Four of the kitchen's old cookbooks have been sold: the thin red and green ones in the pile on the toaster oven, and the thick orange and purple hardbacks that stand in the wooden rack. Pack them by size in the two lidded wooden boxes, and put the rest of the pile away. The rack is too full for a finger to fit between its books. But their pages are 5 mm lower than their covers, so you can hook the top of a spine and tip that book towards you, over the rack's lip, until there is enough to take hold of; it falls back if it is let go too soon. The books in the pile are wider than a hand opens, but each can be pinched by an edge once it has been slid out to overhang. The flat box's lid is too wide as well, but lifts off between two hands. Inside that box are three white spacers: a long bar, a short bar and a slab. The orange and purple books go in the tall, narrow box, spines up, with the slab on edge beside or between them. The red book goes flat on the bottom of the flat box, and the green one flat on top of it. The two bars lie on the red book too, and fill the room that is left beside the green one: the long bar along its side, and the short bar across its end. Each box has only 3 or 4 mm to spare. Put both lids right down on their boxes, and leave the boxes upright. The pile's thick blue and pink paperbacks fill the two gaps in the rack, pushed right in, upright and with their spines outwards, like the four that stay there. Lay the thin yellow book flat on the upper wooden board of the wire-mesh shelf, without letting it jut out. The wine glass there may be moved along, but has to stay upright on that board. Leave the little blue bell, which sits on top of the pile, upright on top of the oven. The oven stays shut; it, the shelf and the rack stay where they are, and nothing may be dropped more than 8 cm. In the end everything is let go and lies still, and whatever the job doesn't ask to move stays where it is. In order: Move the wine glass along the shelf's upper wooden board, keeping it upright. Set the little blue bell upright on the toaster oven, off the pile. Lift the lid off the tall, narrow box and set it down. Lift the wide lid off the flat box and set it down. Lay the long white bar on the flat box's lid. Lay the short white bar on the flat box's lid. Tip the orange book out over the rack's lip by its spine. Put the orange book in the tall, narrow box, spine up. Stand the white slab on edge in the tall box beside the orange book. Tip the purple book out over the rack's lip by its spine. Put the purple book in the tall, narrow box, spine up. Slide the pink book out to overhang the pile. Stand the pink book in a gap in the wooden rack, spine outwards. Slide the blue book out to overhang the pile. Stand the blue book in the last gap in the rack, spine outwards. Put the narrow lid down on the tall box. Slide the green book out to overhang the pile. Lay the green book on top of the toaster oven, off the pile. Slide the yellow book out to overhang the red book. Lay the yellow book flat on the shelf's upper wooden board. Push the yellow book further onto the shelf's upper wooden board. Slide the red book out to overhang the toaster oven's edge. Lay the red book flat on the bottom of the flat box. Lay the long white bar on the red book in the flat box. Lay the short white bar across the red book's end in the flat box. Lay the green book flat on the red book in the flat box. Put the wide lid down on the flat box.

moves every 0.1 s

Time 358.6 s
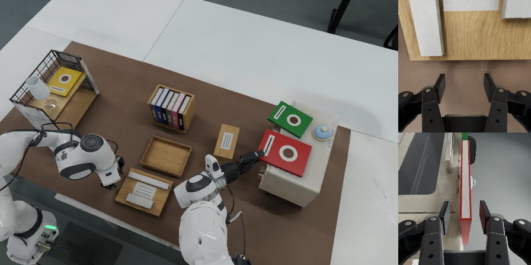C560 R552746368588500548500400500040e497662251 L405795362499600502465502406059e318662317

L505507491498499499500
L504504491498498499500
L504502492498498498500
L504501492
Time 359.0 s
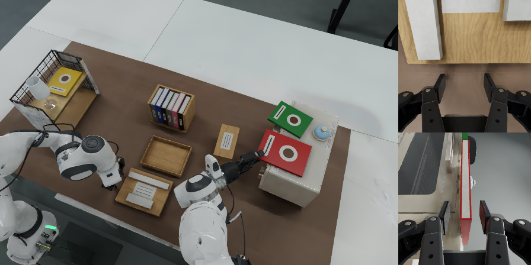C560 R552746368588500548500400500040e497662251 L405796362499600502466502406059e319662318

L503501492
L502501493
L501501495
L500501498
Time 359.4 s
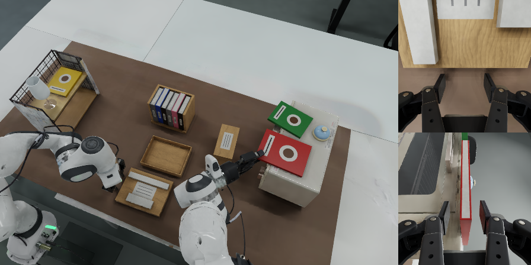C560 R552746368588500548500400500040e497662251 L406797360500600501467501406059e319662318

hold
hold
hold
hold
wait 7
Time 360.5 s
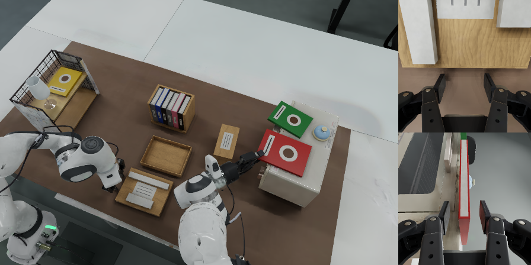C560 R552745368587500548500400500040e497662251 L406797360501600500467501406059e319662318

R500500501500500500460 L507499498
R500500501500500500460 L513499496
R500500500500500500462 L520499493
R500500500500500500477 L525499492
